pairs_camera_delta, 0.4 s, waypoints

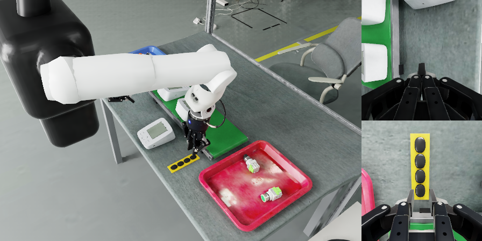R 43 104 1083, -11 77 63, -55 -57 61, 27. L -203 -84 1241, 64 56 53, -69 72 7, 0. Camera 870, 0 -72 -69

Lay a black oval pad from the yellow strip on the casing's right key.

R: position x=+2 y=+12 z=+11 rotation rx=+0.1 ry=+0.2 rz=+0.0 grip=+1 | L: position x=-1 y=+0 z=+1 rotation rx=+0.1 ry=-0.1 rz=+0.1
